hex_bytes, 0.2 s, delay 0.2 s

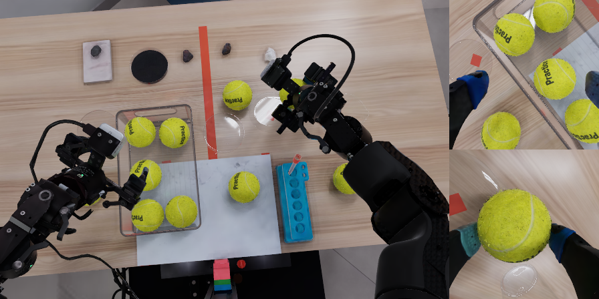R 153 760 294, -3 90 44, 60 -34 72, 62. L -191 690 142, 30 80 52, 84 4 -54, 92. Camera 816, 0 97 22, 100 0 0

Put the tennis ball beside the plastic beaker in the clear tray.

8EC7367388477F775F7A476A7A179B80F7D1773009
